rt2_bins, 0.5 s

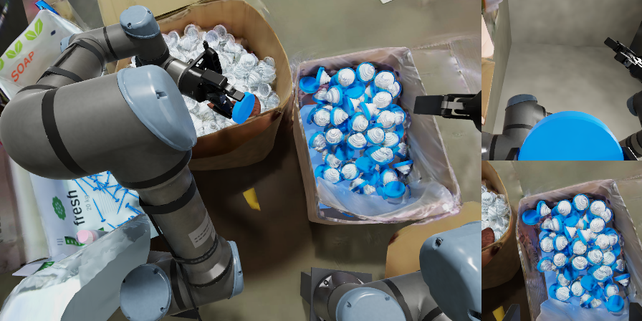R 367 -291 856, 47 0 -88, 0 -100 0, 88. L 427 61 692, -45 -88 12, 9 9 99, 78. Camera 107 8 1310, 29 8 -95, 10 -99 -5

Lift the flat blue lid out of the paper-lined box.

0 128 128 128 128 128 128 0 141 88 155 98 137 129 82
